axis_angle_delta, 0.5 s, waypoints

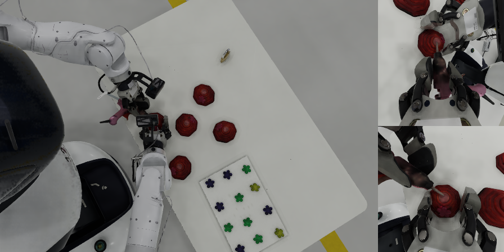R 329 87 24, 41 76 -50, 88 -47 0, 67. L 298 132 68, -3 -65 -76, -73 -50 46, 37. Camera 306 -177 1107, 10 17 -98, 86 -52 0

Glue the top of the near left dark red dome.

right rotation: 0.08 -0.94 0.33 0.1; gripper: 9.6
left position: 0.0 0.0 1.2; gripper: 1.4
